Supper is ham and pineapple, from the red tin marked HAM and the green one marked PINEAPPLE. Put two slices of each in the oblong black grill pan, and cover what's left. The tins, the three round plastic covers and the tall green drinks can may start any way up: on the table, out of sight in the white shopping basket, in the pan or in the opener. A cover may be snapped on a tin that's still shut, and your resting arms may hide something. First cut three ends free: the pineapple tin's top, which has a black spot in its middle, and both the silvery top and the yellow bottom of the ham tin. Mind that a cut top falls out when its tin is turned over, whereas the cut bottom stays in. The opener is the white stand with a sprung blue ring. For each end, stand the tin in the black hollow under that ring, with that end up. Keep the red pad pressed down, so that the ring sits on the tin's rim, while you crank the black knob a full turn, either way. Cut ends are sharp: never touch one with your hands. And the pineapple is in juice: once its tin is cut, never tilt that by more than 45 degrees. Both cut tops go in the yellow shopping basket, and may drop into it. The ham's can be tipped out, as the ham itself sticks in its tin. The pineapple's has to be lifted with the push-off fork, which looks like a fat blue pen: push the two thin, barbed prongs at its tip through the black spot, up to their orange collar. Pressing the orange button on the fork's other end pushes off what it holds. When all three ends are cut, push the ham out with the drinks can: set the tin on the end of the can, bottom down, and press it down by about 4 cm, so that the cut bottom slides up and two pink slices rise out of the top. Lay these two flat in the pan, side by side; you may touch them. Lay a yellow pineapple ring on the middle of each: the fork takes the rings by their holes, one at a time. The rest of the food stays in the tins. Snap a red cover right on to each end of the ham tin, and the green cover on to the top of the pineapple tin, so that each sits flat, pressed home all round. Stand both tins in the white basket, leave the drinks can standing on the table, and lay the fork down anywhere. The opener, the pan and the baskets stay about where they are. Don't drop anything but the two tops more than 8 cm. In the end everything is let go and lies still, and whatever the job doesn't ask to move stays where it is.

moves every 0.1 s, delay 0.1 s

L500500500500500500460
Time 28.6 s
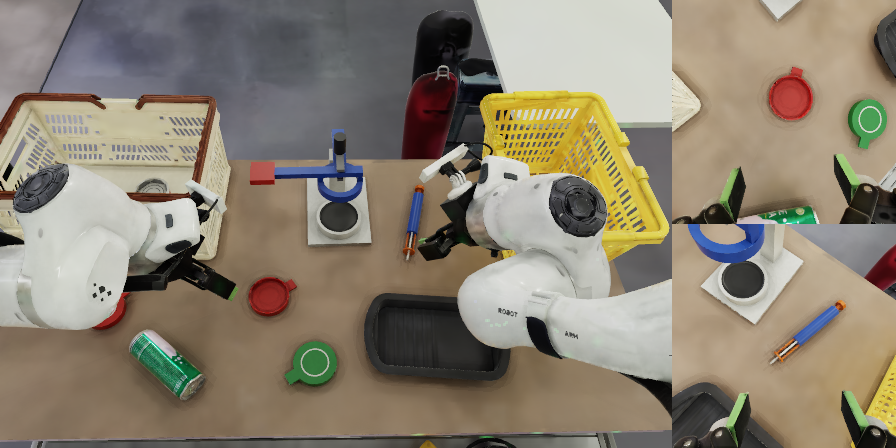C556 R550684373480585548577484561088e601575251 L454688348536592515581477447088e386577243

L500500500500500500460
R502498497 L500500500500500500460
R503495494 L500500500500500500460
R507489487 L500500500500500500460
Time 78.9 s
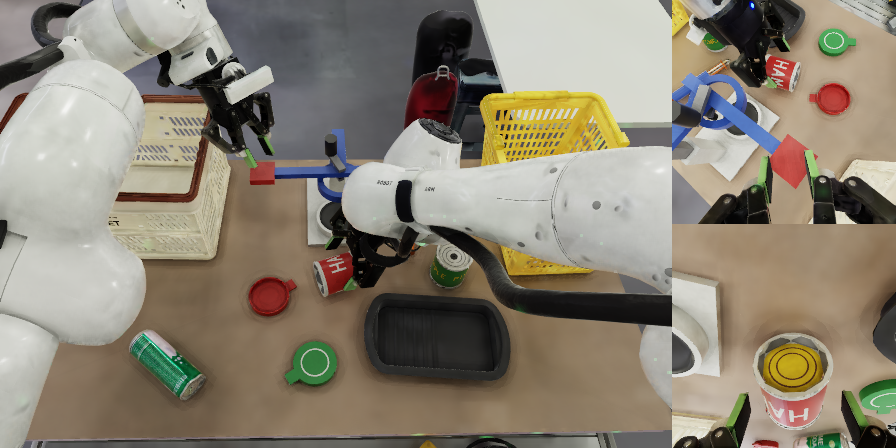C556 R504708364459590485536500407088e583585289 L471667399542582460432500427032e427607309

R493514498 L500500500500500500473
R495509499 L500500500500500500483
R498502500 L500500500500500500492
hold
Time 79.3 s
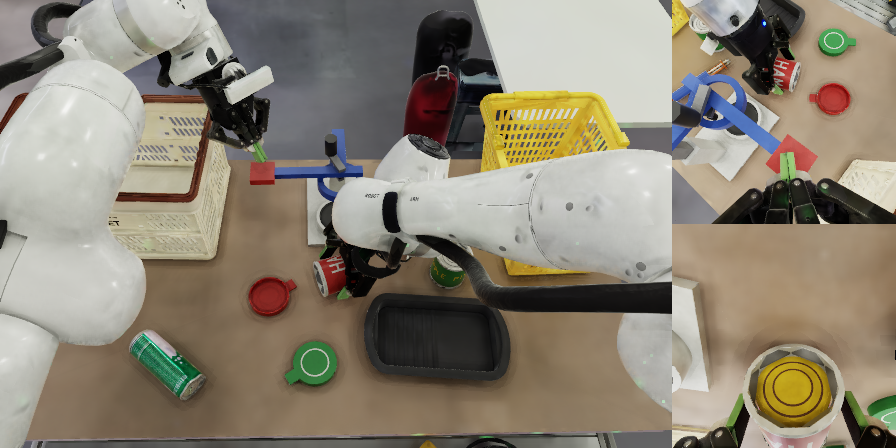C556 R502714364459590485536500407088e581587292 L471667399542582460431500427000e427607309

hold
hold
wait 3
R500500500500501500460
R500500500500501500460
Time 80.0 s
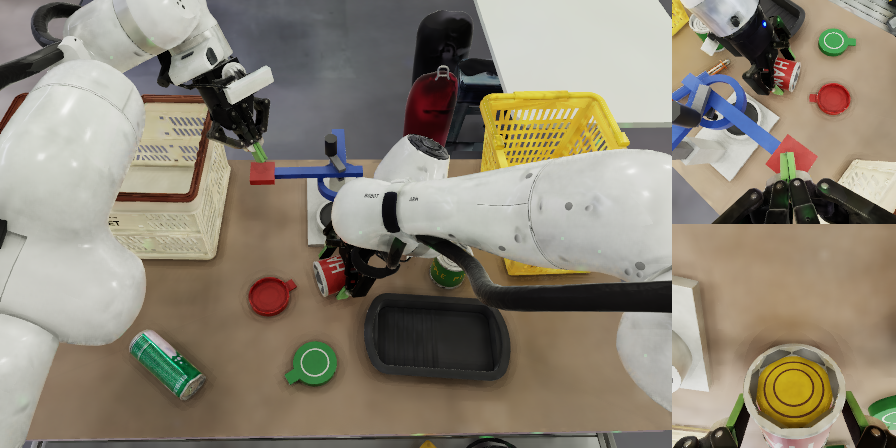C556 R501714364459590485535500406086e581587293 L471667399542582460431500427000e427607309

R500500499500500500460
R500500499500500500460
R500496500499500500460
R500492500499500500460
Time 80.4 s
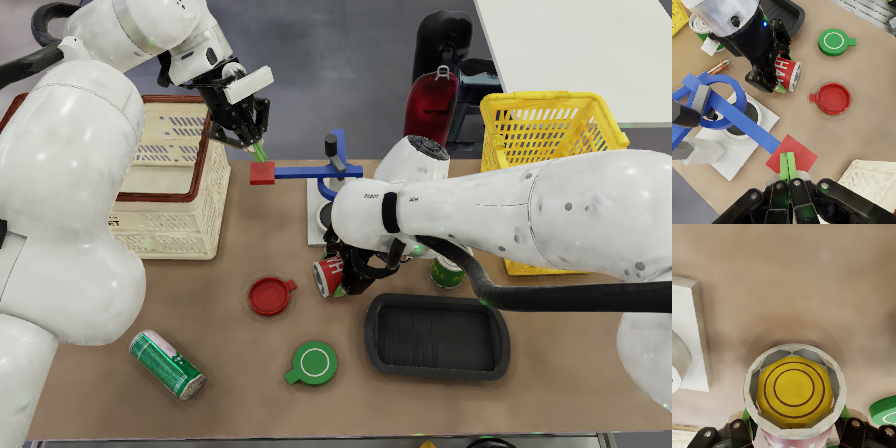C556 R501714364459590485535500406068e581587292 L471667399542582460431500427000e427607309

R500482501500499498460
R500475502502498496490
R501470505504494489490
R502470509506491484490
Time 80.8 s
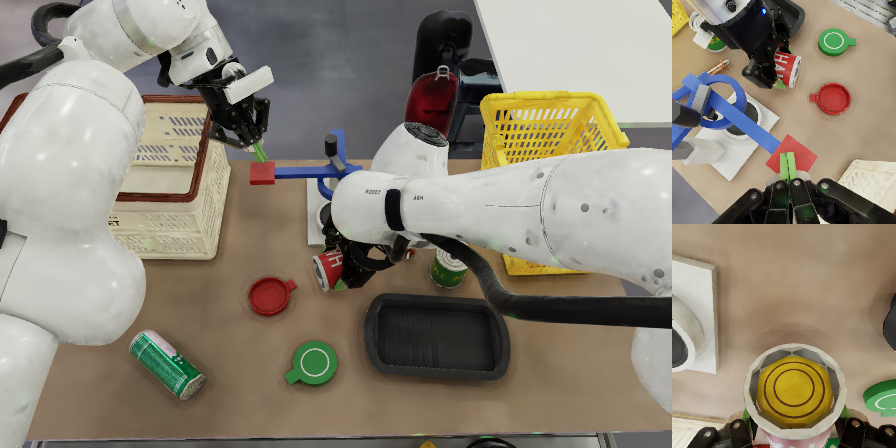C556 R501707364464592486538501408068e581586289 L471667399542582460431500427000e427607309

R503476514510487476490
R504483515514483472490
R504493515518481470490
R504499515520480471490
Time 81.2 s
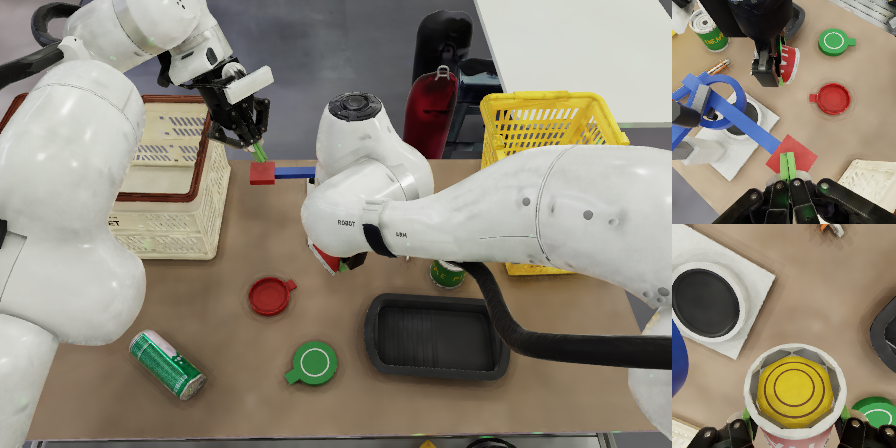C556 R503698368498600499559501419068e578585286 L471667399542582460431500427000e427607309

R507504515524480473490
R506505514527479475490
R505505513528478479490
R505505514528477481490
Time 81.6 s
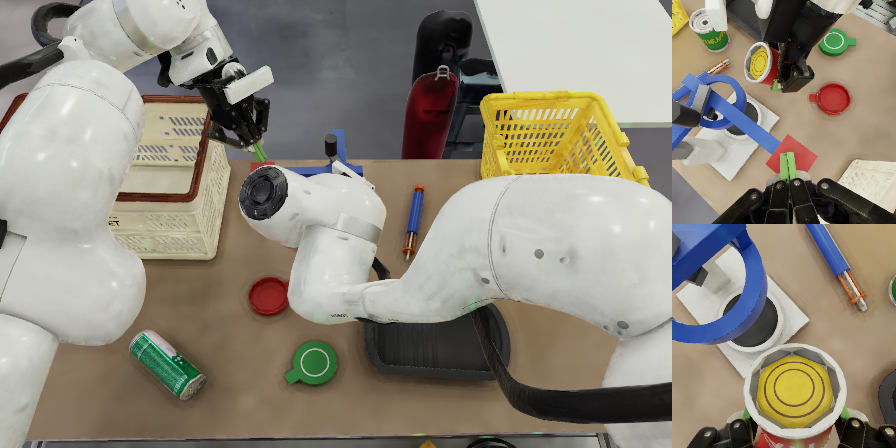C556 R504699373528588539582499442068e571587284 L471667399542582460431500427000e427607309

R504504516527476486490
R502504515526476490490
R502504513523477494490
R503502512521478496490
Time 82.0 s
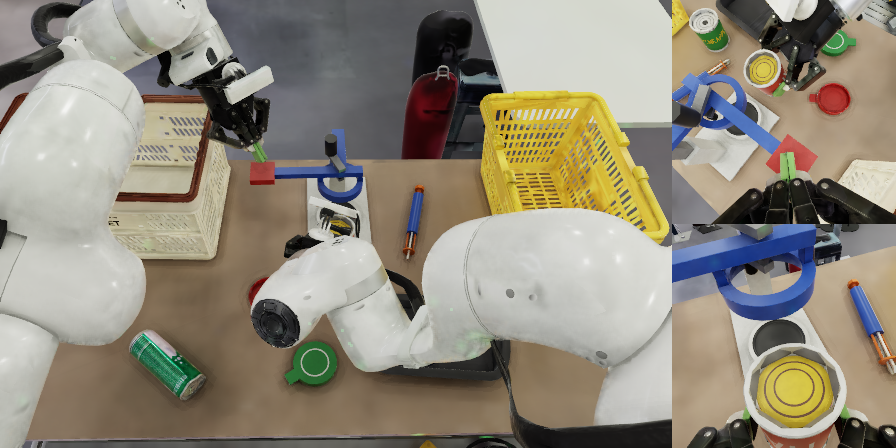C556 R505702379521560577597499474068e568587281 L471667399542582460431500427000e427607309

R501500508514484498490
R500498506510490500490
R498496504505496500490
R499497502
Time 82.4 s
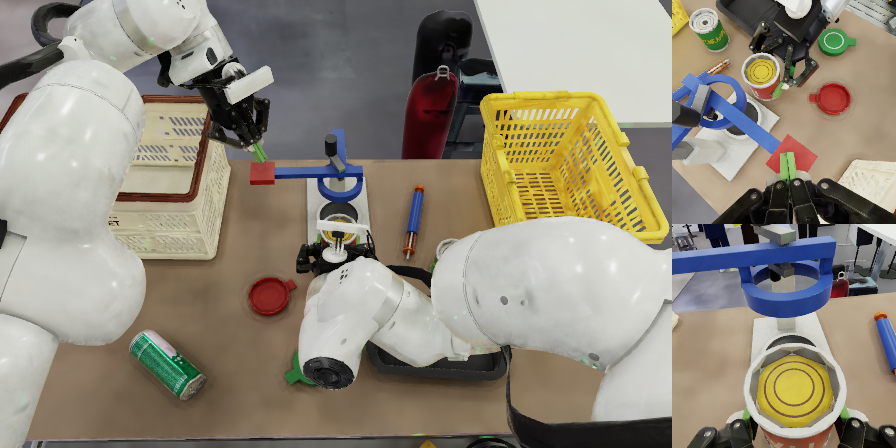C556 R506703381505544589600500494068e568587281 L471667399542582460431500427000e427607309

R500498501
R498497502
R499497502
hold
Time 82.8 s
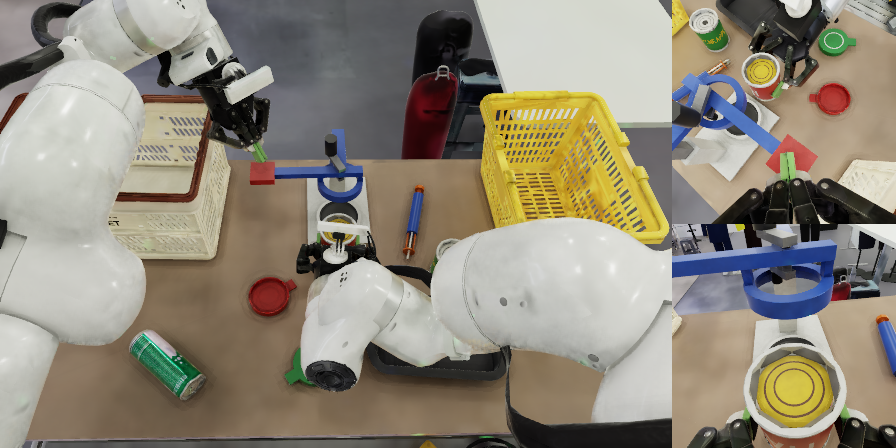C556 R506703382505543590600500495068e568587281 L471667399542582460431500427000e427607309

hold
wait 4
R500500505
R500501509
R501502521
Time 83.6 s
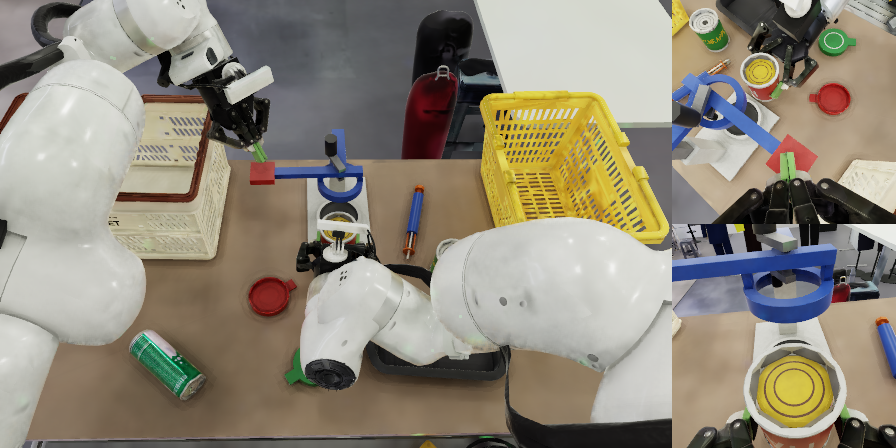C556 R506702383505543590600500494068e568587281 L471667399542582460431500427000e427607309

R502503529
R502502534
R501502532
R500502527
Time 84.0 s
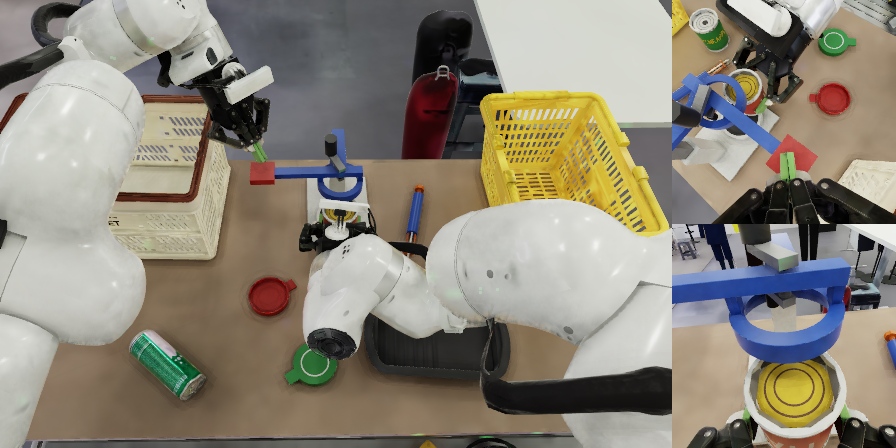C556 R507703394506543590600500494068e566590286 L471667399542582460431500427000e427607309

R501502524
R501504517
R500506512
R499509506
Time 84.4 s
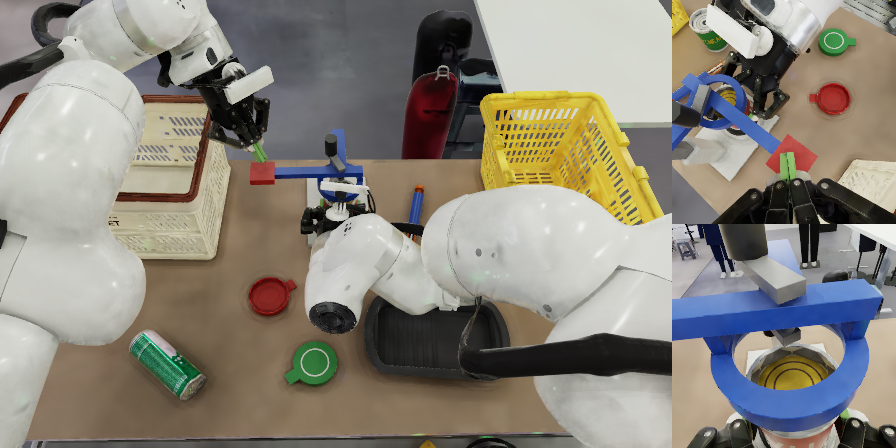C556 R507704403506543590600499494068e565593290 L471667399542582460431500427000e427607309

R499510503
R499508501
R500506501
R500504500
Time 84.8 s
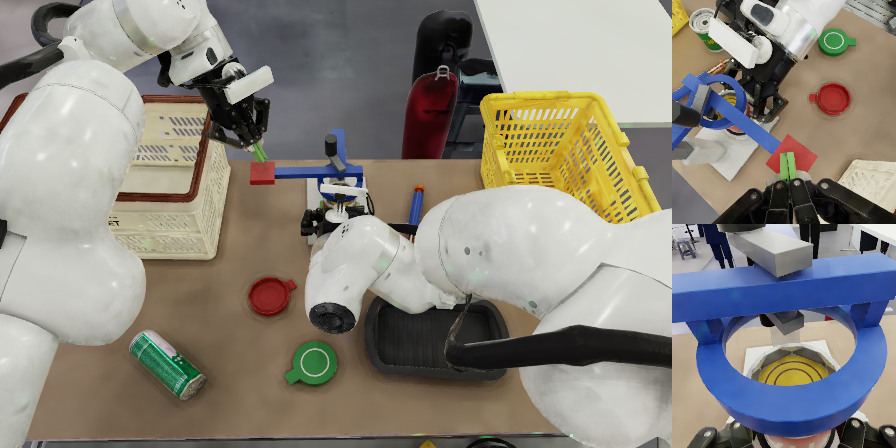C556 R507707404505543590600499494068e563595292 L471667399542582460431500427000e427607309

R500504500
R500504500
R500504500
R500504500
R500504500
R500504500
R500503500
R500503500500500500520
R500503500500500500520
